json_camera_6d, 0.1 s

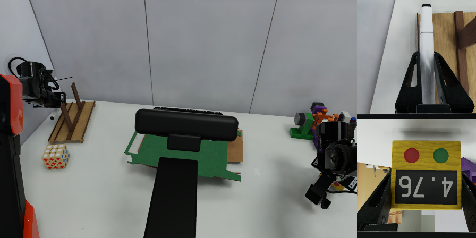R 450 149 669, 56 29 78, -61 -50 62, 67. L -451 -54 893, -4 11 99, 100 -4 5, 14. Camera 593, 0 -78 -63
{"right": {"position": [0.450, 0.149, 0.669], "rotation": [-0.567, 0.818, 0.098, -0.605, -0.495, 0.623], "gripper": 0.067}, "left": {"position": [-0.451, -0.054, 0.893], "rotation": [-0.050, -0.993, 0.109, 0.998, -0.045, 0.049], "gripper": 0.014}}

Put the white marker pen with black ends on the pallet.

{"right": {"position": [0.452, 0.150, 0.670], "rotation": [-0.571, 0.814, 0.105, -0.601, -0.502, 0.622], "gripper": 0.060}, "left": {"position": [-0.449, -0.048, 0.900], "rotation": [-0.046, -0.993, 0.106, 0.998, -0.041, 0.049], "gripper": 0.008}}
